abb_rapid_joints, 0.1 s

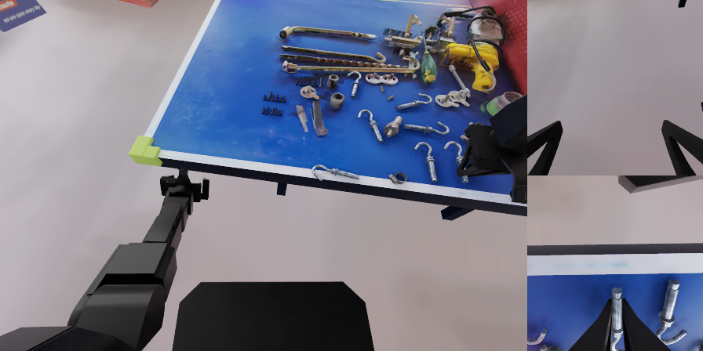R joints -82 69 107 -115 73 53 -53, 450 -362 20, 3 0 -100, 16 99 1, 9. L joints 15 -6 -1 40 -3 2 1, 606 282 -289, 83 11 -55, 1 -98 -18, 99. Torso joints 151. Base. Camera 219 25 407, 50 0 -87, 0 -100 0
T_ROB_R: MoveAbsJ [-82.1,69.0,107.0,-115.2,73.5,52.6,-52.6], vmax, fine, tool0;
T_ROB_R: g_MoveTo 9.4;
T_ROB_L: MoveAbsJ [14.9,-6.1,-0.8,40.1,-3.4,2.2,1.0], vmax, fine, tool0;
T_ROB_L: g_MoveTo 99.0;
Set_torso [150.5];
Set_base [0.0,0.0,0.0];

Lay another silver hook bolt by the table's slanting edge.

T_ROB_R: MoveAbsJ [-82.1,69.0,107.0,-115.2,73.4,52.6,-52.6], vmax, fine, tool0;
T_ROB_R: g_MoveTo 18.9;
